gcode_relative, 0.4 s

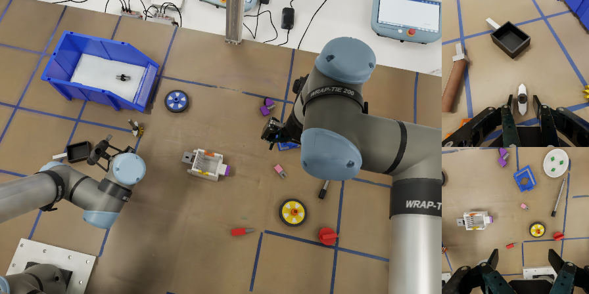R 483 -238 325, -14 1 -99, -7 -100 0, 87. L 415 276 23, 15 48 -87, 95 -30 0, 39. Camera 256 -122 972, 30 7 -95, 22 -98 0

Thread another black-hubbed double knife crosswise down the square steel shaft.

T2 G91 G1 X-0.4 Y0.1 Z-0.4 A0.0 B0.0 C0.0 S0.2
